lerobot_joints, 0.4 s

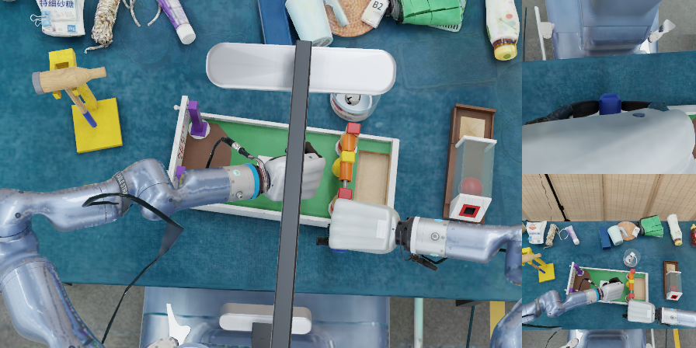R joints 54 -62 -13 -95 -127 66 -2, 240 -119 135, -17 20 -96, 6 98 19, 25, tips -6 97 114, -23 116 144, -25 79 89, -39 79 74, -58 82 68. L joints -50 -91 -42 -95 92 -6 80, 388 -27 116, 45 9 -89, -6 -99 -13, 40, tips 4 92 125, 24 125 145, 24 77 86, 39 75 74, 56 75 66. Camera 32 7 1244, 28 2 -96, 6 -100 0
{"right_j1.pos": 54.4, "right_j2.pos": -61.6, "right_j3.pos": -13.3, "right_j4.pos": -95.3, "right_j5.pos": -126.9, "right_j6.pos": 65.7, "right_j7.pos": -2.0, "right_grip.pos": 25, "right_thumb_x.pos": -5.9, "right_thumb_y.pos": 96.8, "right_thumb_z.pos": 114.0, "right_index_x.pos": -22.5, "right_index_y.pos": 116.2, "right_index_z.pos": 143.6, "right_middle_x.pos": -24.7, "right_middle_y.pos": 79.1, "right_middle_z.pos": 88.7, "right_ring_x.pos": -39.0, "right_ring_y.pos": 79.1, "right_ring_z.pos": 73.7, "right_little_x.pos": -57.5, "right_little_y.pos": 82.1, "right_little_z.pos": 67.9, "left_j1.pos": -50.2, "left_j2.pos": -90.8, "left_j3.pos": -42.0, "left_j4.pos": -95.0, "left_j5.pos": 92.0, "left_j6.pos": -6.2, "left_j7.pos": 80.1, "left_grip.pos": 40, "left_thumb_x.pos": 4.5, "left_thumb_y.pos": 91.9, "left_thumb_z.pos": 125.4, "left_index_x.pos": 23.8, "left_index_y.pos": 125.2, "left_index_z.pos": 145.3, "left_middle_x.pos": 24.1, "left_middle_y.pos": 77.3, "left_middle_z.pos": 86.3, "left_ring_x.pos": 39.5, "left_ring_y.pos": 74.9, "left_ring_z.pos": 74.3, "left_little_x.pos": 56.3, "left_little_y.pos": 75.4, "left_little_z.pos": 65.9}

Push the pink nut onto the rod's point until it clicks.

{"right_j1.pos": 54.4, "right_j2.pos": -61.6, "right_j3.pos": -13.3, "right_j4.pos": -95.3, "right_j5.pos": -126.9, "right_j6.pos": 65.7, "right_j7.pos": -2.0, "right_grip.pos": 0, "right_thumb_x.pos": -5.9, "right_thumb_y.pos": 96.7, "right_thumb_z.pos": 114.1, "right_index_x.pos": -22.5, "right_index_y.pos": 115.9, "right_index_z.pos": 143.5, "right_middle_x.pos": -24.7, "right_middle_y.pos": 79.1, "right_middle_z.pos": 88.6, "right_ring_x.pos": -39.0, "right_ring_y.pos": 79.1, "right_ring_z.pos": 73.7, "right_little_x.pos": -57.5, "right_little_y.pos": 82.1, "right_little_z.pos": 67.9, "left_j1.pos": -44.0, "left_j2.pos": -95.1, "left_j3.pos": -42.5, "left_j4.pos": -95.8, "left_j5.pos": 107.7, "left_j6.pos": -7.7, "left_j7.pos": 76.5, "left_grip.pos": 48, "left_thumb_x.pos": 4.4, "left_thumb_y.pos": 92.0, "left_thumb_z.pos": 125.2, "left_index_x.pos": 23.8, "left_index_y.pos": 124.9, "left_index_z.pos": 145.3, "left_middle_x.pos": 24.1, "left_middle_y.pos": 77.3, "left_middle_z.pos": 86.3, "left_ring_x.pos": 39.5, "left_ring_y.pos": 74.9, "left_ring_z.pos": 74.3, "left_little_x.pos": 56.3, "left_little_y.pos": 75.4, "left_little_z.pos": 65.9}
